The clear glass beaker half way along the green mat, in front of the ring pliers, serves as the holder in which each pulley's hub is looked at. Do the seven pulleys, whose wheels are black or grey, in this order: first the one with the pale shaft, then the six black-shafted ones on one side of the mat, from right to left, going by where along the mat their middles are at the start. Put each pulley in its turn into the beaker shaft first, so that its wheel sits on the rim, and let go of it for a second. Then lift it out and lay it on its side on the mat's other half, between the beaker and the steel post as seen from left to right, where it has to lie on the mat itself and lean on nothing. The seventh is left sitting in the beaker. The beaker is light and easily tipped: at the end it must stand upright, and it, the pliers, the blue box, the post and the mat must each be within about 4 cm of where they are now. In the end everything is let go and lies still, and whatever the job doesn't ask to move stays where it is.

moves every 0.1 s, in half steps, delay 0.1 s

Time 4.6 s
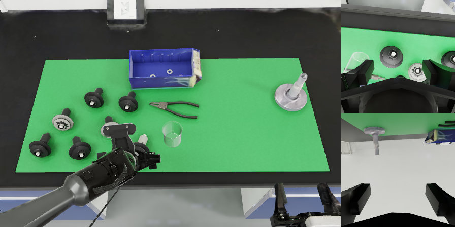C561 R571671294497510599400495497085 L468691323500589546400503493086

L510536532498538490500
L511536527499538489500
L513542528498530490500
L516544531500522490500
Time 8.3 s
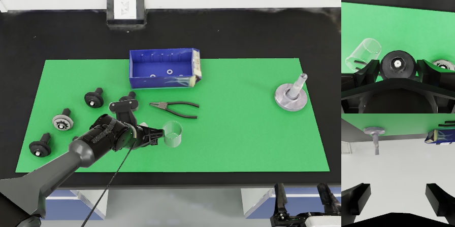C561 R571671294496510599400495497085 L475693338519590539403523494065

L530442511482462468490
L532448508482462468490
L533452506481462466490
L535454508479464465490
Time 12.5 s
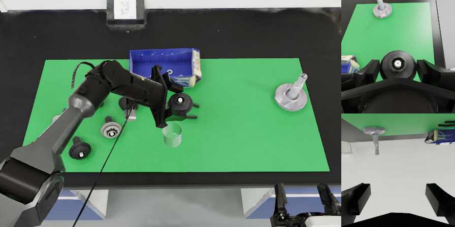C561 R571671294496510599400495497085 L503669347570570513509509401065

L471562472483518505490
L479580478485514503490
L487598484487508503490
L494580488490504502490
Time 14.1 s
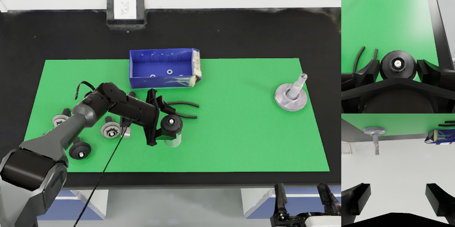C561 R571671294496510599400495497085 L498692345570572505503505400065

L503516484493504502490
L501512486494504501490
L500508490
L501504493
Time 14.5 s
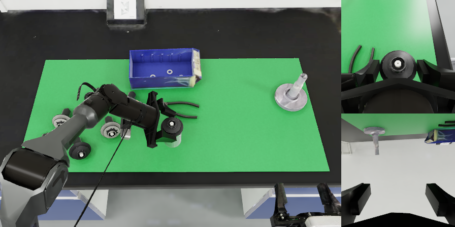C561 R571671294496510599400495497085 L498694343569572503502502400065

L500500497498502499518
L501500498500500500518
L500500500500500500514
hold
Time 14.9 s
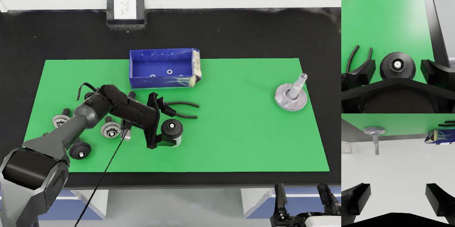C561 R571671294496510599400495497085 L498694342570572502501501400082

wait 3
R495492503495496496500 L489484501
R488482506489492494500 L477470502
R479470514480488489500 L464458507509504505500
R474458523474484484500 L451452509517510508500
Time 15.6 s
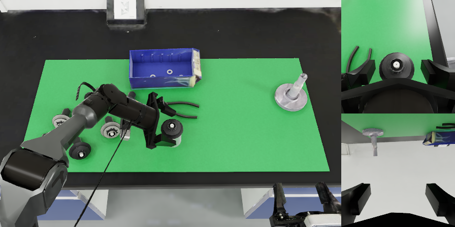C561 R570670295493515599400496494085 L497692342570572501500502400082

R469454529474482481500 L449466515527518514500
R468456533474480479500 L452482518535526518500
R464462538475478477500 L455496520538530520500
R463466542475478477500 L457500522539530521500
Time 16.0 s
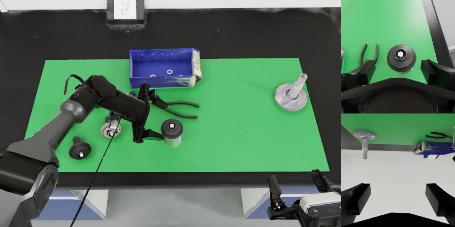C561 R564663299484531594402503482085 L489688345564576505487517402082

R461470545475476480500 L456500523538530523500
R457472547477476481500 L455500528538530523500
R451476548477474484500 L453500529538532523500
R450480549477474484500 L452502531540532524500
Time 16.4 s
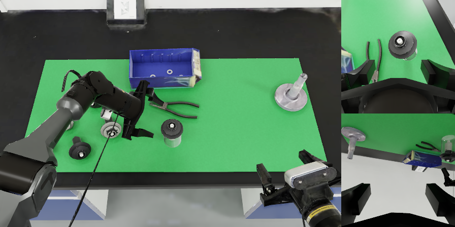C561 R558658307477546586406511468085 L483688348557581508467532411082

R447486550477472484500 L451504532538532526500
R443490549479472485500 L451504532538532526500
R440494549480470486500 L448502535537532527500
R438498548479470488500 L447502537537534527500
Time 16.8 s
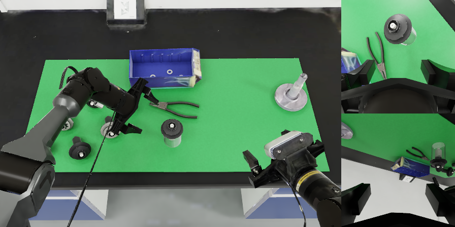C561 R550657316469559575414515452085 L477689352550586512447542426082

R435504545479470488500 L446500538536534529500
R432510543479468488500 L446502538536534529500
R429510540480468489500 L443502539535534530500
R427512536482466491500 L443504539533536532500
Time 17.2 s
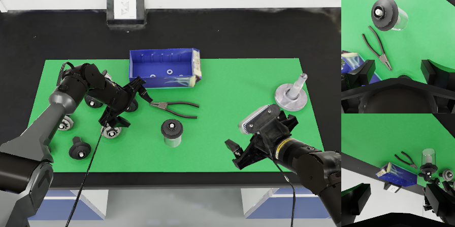C561 R540660327463571560424515436085 L470688356542589517428544446082

R426516531482466491500 L443504542532536534500
R426518528482466493500 L440504542532536534500
R448506510487476497500 L454504535524524524500
R449506505487476497500 L454504535523524526500
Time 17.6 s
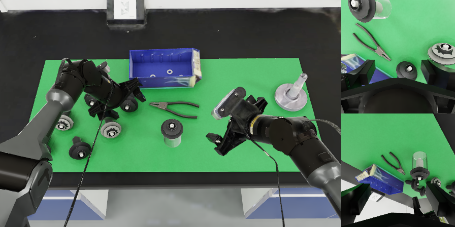C561 R529667335459579546437513423085 L464688359535592521414540467082

R441510506487472497500 L451504538525526530500
R450502501488476498500 L455502536523522526500
R448508497488474498500 L453502536521524528500
R441510496487472500500 L447502540523528529500
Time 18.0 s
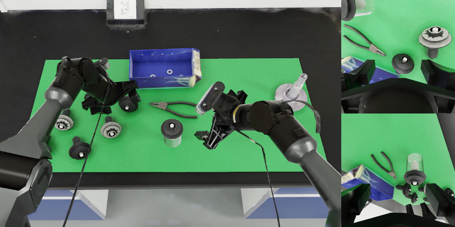C561 R521673340458583537447510416085 L460688362529593523407533482082

R451502494489476501500 L451502538520524526500
R453502488489476501500 L453502536518522525500
R457498483489476501500 L455502533517520524500
R458494482490478502500 L457502534517520524500
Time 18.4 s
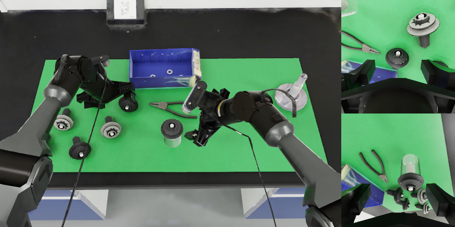C561 R515679343457586528455506411085 L456688364524594524404526494082

R462488480490480502500 L461502533515516523500
R473476476493484505500 L466500529513512518500
R477470474493486505500 L469502526512508517500
R479468472495488506500 L470502527511506514500
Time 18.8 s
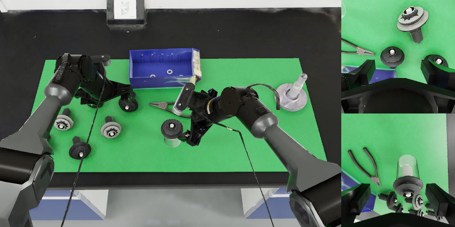C561 R510685345456587521463504407085 L453689366520595524402519504082

R479468472495488506500 L471502526510506513500
R480468471493488505500 L471502526510506513500
R481466472493488505500 L471502526509506515500
R483464471493488505500 L471502526509506515500
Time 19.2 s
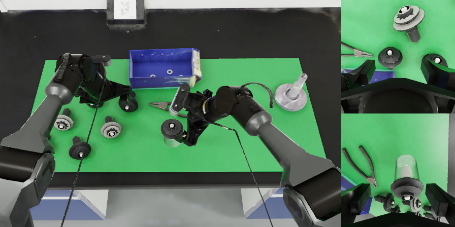C561 R507687345456588518466502406085 L452690367518596523402517507082

R485462470495488506500 L473502524510504513500
R488458470495490506500 L474500523511504512500
R491452470497492507500 L477498522511502512500
R492450468497494507500 L477496522512502510500
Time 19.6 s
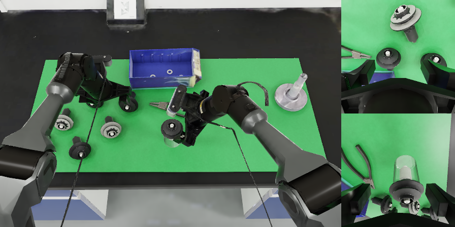C561 R506689346456588516468502405085 L451691367517596522402516509082

R492450468497494507500 L477496522511500509500
R492450468497494507500 L477498522511500509500
R494448469497494507500 L482496519509500508500
R494454472498494506500 L489498514506500505500
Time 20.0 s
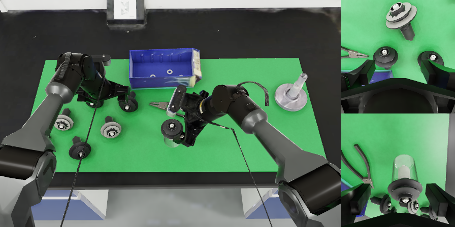C561 R506687344455588515469500405085 L449691368515596525401512510082

R498466480499496504500 L495498509
R499484489 L498498506
R499496494 L499498504
hold
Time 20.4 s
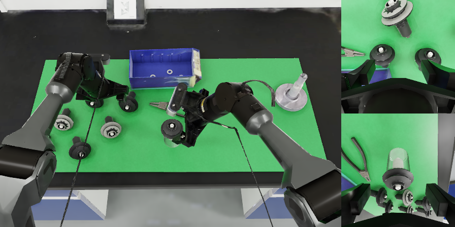C561 R505683342453587514471499404085 L449691369513596526401511510082

hold
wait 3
R492512504 L520510501
R487522507 L542520503
R477538512 L558538508
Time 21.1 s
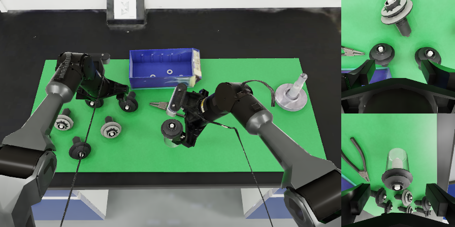C561 R505683342453587513471499404085 L449692370513596526401511510082

R471550517 L569550510
R472546519 L561548511
R475542518 L542550511
R476540517 L529554515
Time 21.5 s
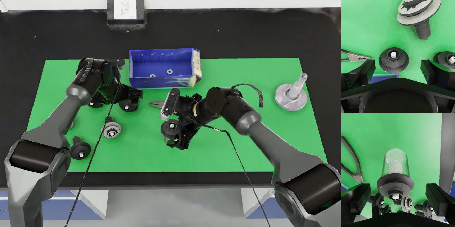C561 R500691343453588512471498404085 L459701372513596525401511511082

R481532518 L517544514
R485524516 L512534510
R490512512504502501495 L509514505
R494504511504502501495 L507502501
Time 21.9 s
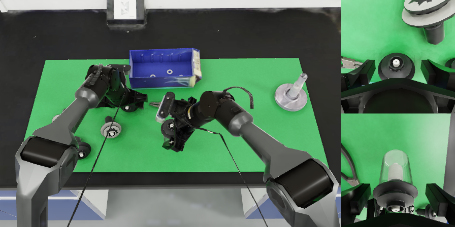C561 R498695344453588512471498404083 L460709374513596526401511510082

R498500509 L507496498
R499500507 L507494498
R499500507 L507494498
R499500507 L508496496
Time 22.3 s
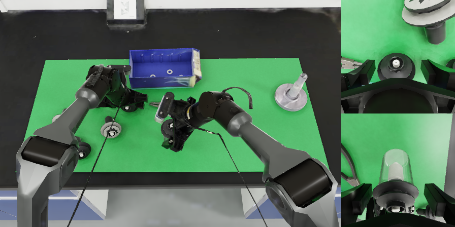C561 R498695344453587513471498404081 L460709374513596526401511510082

R499500507 L505496497
R501502506 L504496498
L501496498
hold
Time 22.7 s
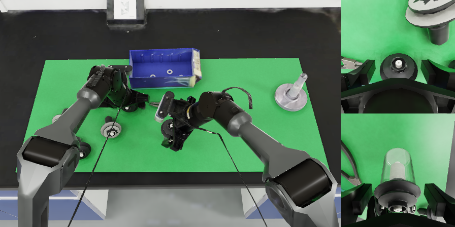C561 R497696345453587514470499405081 L461709374513596526401511510082

R502500501500500500460 L498496499501500498460
R500498500500500500460 L500496500501500498460
R500500500502500501460 L500496500501502498460
R500500500500500500460 L500496500500502500460
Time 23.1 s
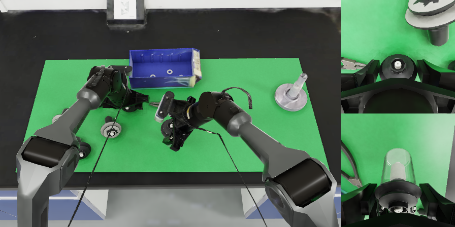C561 R497696345453587514470499405064 L461709373513596526401511510065

R500500500500500500460 L499496502500500500460
R500500500500500500460 L500496500500500500460
R502488501 L504484501501498496490
R502476501 L507470501501494493490
R504452501502502501490 L518460494496484486490
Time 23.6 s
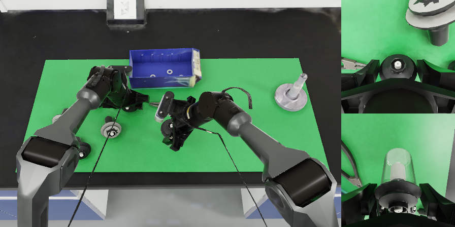C561 R497695345453587514471499404064 L462708373514596526401512509065

R507432501 L526452490492474478490
R508412499 L530454485490470474490
R508398499 L531460484490470474490
R510408498 L527468486492474478490
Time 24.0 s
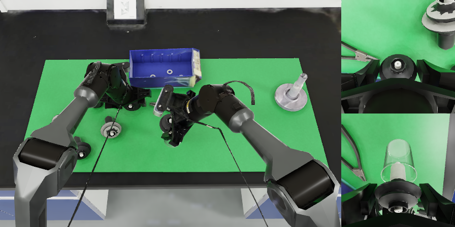C561 R497685345452587514471499404064 L465702371520595524403522495065

R527434511512494489490 L528470484489472476490
R544460525522486479490 L534472481484468472490
R557480538528478471490 L537470476481466469490
R564488544532476467490 L539470475480464468490
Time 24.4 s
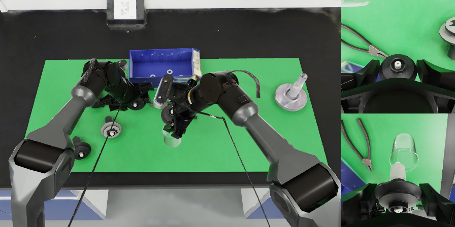C561 R499678347457588517476507403064 L469699369527593523407532480065

R565492547532474467490 L539468475480464468490
R566498548532474464490 L540468476478464470490
R568500547529474461490 L540468476477464468490
R571498549529474461490 L541468474475466467490
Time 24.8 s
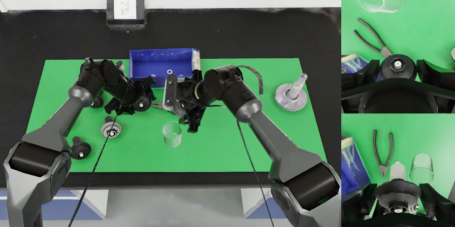C561 R508677354468591525494524403064 L474694365536591521419542459065

R572496551527474460490 L543468473475468467490
R574494552527474457490 L544468474472468467490
R574494552525474456490 L543466476472468467490
R577492552525474453490 L544466474470468468490
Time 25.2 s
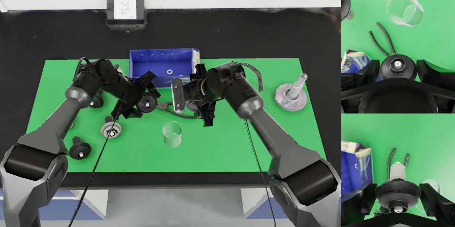C561 R517678362483593533518536409064 L480689362546587518437547438065

R578490550525474453490 L543464473468468466490
R581488550523474452490 L543464473468468466490
R579486551522474451490 L544462471468470466490
R578484553522474451490 L544460474466470465490
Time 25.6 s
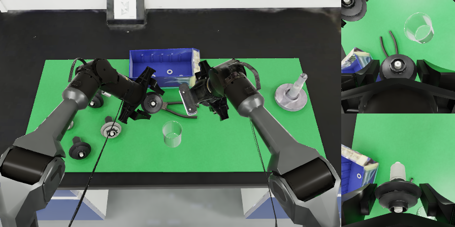C561 R525678367495592538538537415064 L484685359554583517454545424065

R578482553522474451490 L543460476466472465490
R578478553520472449490 L543460476465472464490
R578478550519472448490 L543460476464472465490
R578480550517472447490 L543458476462472464490
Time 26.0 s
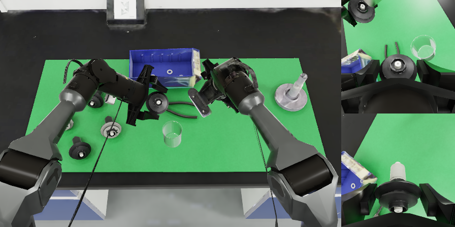C561 R533679373508589544558532425064 L489680356562577515474538411065

R576480549516472446490 L542456477462472464490
R573482546513472446490 L540456479462474464490
R559480535511482458490 L534466484471482472490
R555484531511482460490 L533468485473484473490
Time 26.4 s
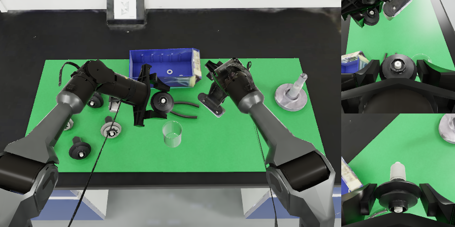C561 R539680378519585549575519436064 L493675353570570514492526404065

R553484530510484462490 L530468485472486475490
R551488529509482461490 L530468485472486475490
R548486523506486467490 L527472486478490477490
R542488518507490472490 L524476486481492479490
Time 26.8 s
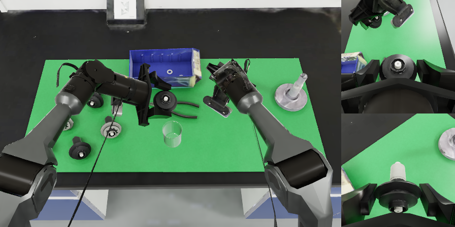C561 R543682381525582552582510444064 L495672352574566514503517401065

R539488516507492475490 L523480488482494481490
R536490516506492477490 L523480490484494482490
R536492516506492477490 L523480490484496482490
R537492515506490477490 L523480490483496483490
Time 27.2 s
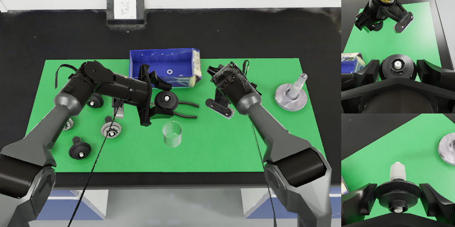C561 R544685381527581552584506447064 L496670351575564514507513401065

R536488513506492477490 L522482489484496485490
R533482514506494479490 L522482489487498484490
R531476512508496481490 L520482491489500486490
R531474512508496483490 L520484491489500486490
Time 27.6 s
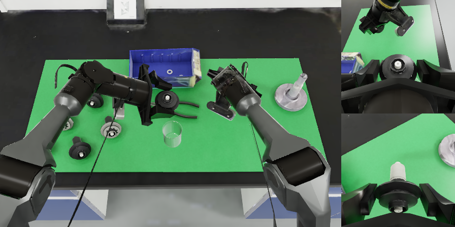C561 R544687381528581552586504448064 L496670351576564514509511401065

R531472512508498483490 L519486489490500487490
R530472511508498483490 L519486492490500487490
R527474511507498485490 L516490493492500488490
R522478508504498488490 L511494493493502492490
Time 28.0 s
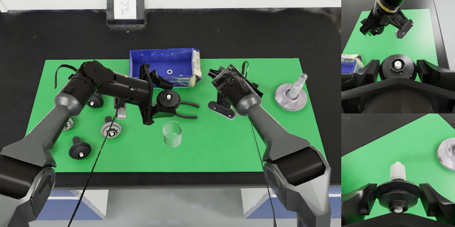C561 R546686382530579554586501449064 L498668351578561513510508401065

R515482504503498493490 L507498495495502496490
R507488501 L504504495
R503494500 L501504498
hold
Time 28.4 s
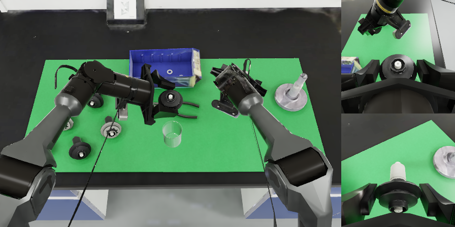C561 R548683383532577555587500450064 L499668350579560512510506401065

hold
hold
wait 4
R496514499 L502508488498504499490
R492528501501500498490 L503518474497506500490
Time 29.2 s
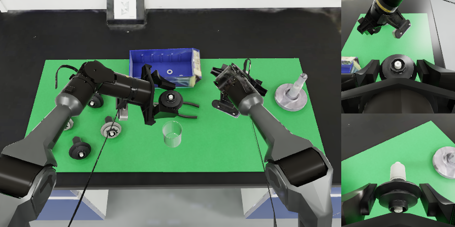C561 R548684383532577555587499450064 L499668350579560511510506401065

R490542502 L506544464492512501490
R488550506506500499490 L507564457487518503490
R488554506 L506576467492516501490
R488554506 L504588475494510501490
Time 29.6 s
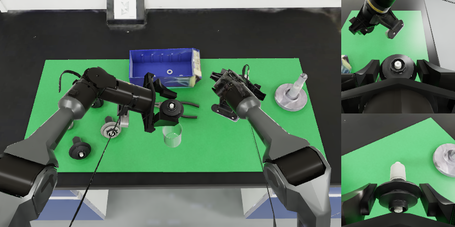C561 R548690382534576556586498450064 L500676344580561503503501400065

R491538505 L501566486497506500490
R489538504 L501560493
R490542502 L502558494
R490550502 L501558493
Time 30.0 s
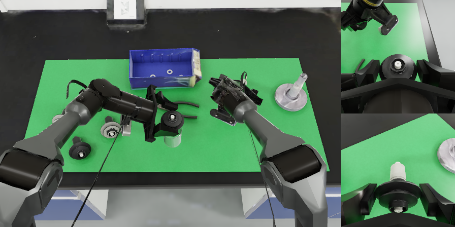C561 R548696383534575557587499450064 L500686344580560502502500400065

R492556501 L500556490
R492548501 L502542488
R493538499 L500532487
R493522499 L501520486
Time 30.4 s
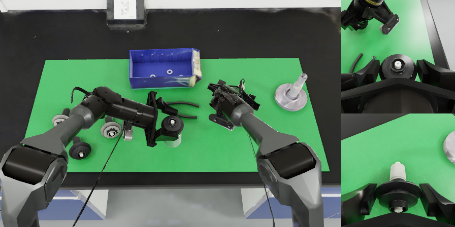C561 R548703383534575557587499450064 L500693344580560503503501400065

R493512499 L500512484
R494508498 L500508484497506500490
R494508498 L500506484497506500490
R494508498 L500506484497506500490
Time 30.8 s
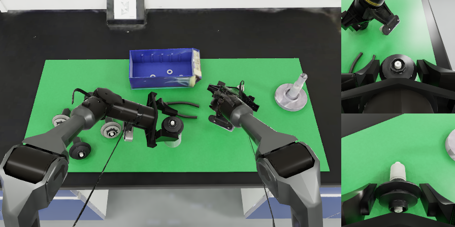C561 R548704383533575557587499450064 L500694344580560503503501400065

R494508498 L501506483497506500490
R495506496 L500506484497506500490
R497504497497502500519 L500504487
R498502499497502500519 L500504490
R500500500499502502515 L501502493
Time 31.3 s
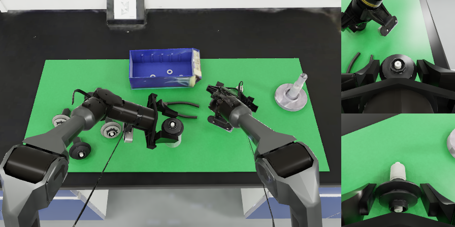C561 R547704383533575557587500450080 L500694343580560501501500400065

L501502496
R503506497
R501504498
R501504498
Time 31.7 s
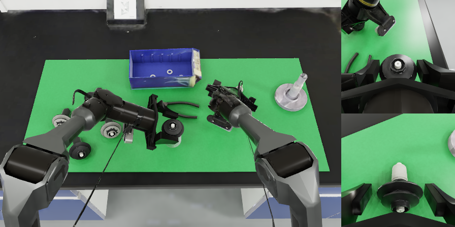C561 R546704383533575557587500450081 L500694342580560500501500400065

L499500502500500500518
L499500502500500500518
L500500500500500500515
hold
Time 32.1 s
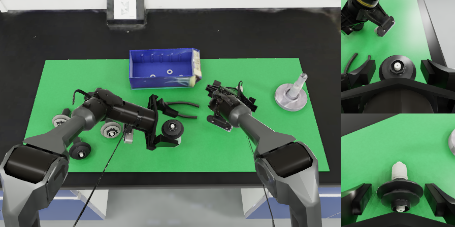C561 R546704383533576557587500450081 L500694342580560500500499400082

hold
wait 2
R496486492 L488486506502498501500
R493472484 L477472507
R483454463498504506500 L462462503507502508500
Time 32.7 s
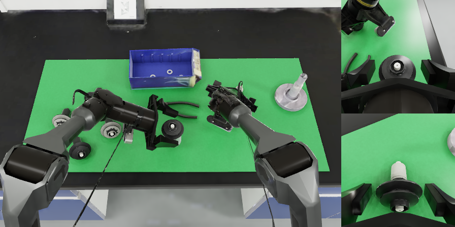C561 R547703383533576556586500449081 L500694342580561500500500400082

R474442446494508513500 L453456498511508512500
R475460439490518525500 L457474493519518521500
R477486440486524533500 L462496490523524526500
R475506441484528536500 L461512494527526530500
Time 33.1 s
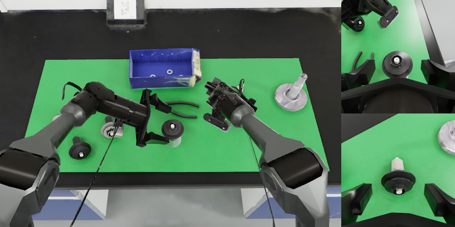C561 R543695375529581551581508442081 L493689341574567499491508401082

R472516442481528539500 L463518495529528531500
R468516444482530542500 L460516501530528532500
R466514447482530542500 L461516504530528532500
R463512450482530542500 L457516509532528534500
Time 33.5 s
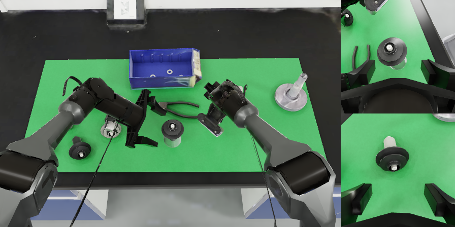C561 R539696367519590539569516429081 L486691341562579498473519406082

R462512451482530542500 L454516512532530534500
R458510453480532543500 L452514518532530536500
R455508454479532545500 L450512521532528536500
R450502454478532546500 L449508525532528536500
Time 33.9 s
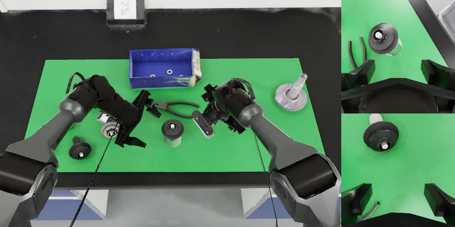C561 R534697361507595529555521419081 L480693341549587499456524414082

R446500456479532548500 L446506528532528536500
R443494459479532548500 L444504534534530538500
R442492461477532548500 L443502536534530538500
R441486462477532548500 L442498540535530539500
